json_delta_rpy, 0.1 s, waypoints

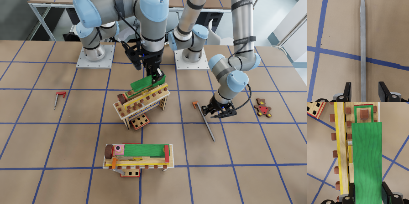R 460 44 310, 0 0 -100, -86 -51 0, 40. L 519 378 73, 0 0 -100, 23 -97 0, 44. Camera 869 24 809, -50 5 -87, 2 100 4

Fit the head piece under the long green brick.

{"right": {"position": {"x": 0.1, "y": -0.3, "z": -4.5}, "rotation": {"roll": 0.1, "pitch": -0.4, "yaw": -0.3}, "grip": 0.00}, "left": {"position": {"x": 0.1, "y": -0.6, "z": 0.4}, "rotation": {"roll": 0.0, "pitch": 0.0, "yaw": 0.3}}}
